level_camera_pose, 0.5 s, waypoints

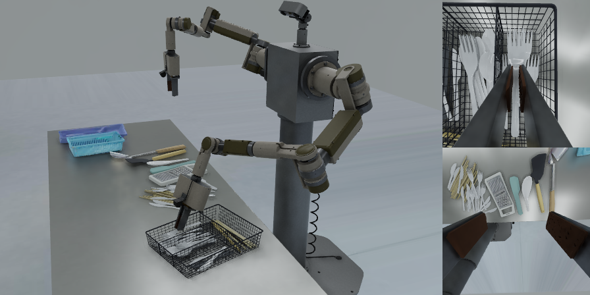R -220 496 2114, 1 100 1, -31 -1 95, 84. L -143 813 1441, -33 91 -26, -62 0 78, 7. Camera 878, 0 34 94, 100 0 0
R445624778501600501469499595084 L464703610467591474438500578007

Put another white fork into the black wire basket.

R445624778501600502469499595084 L464709610467591474438500579021
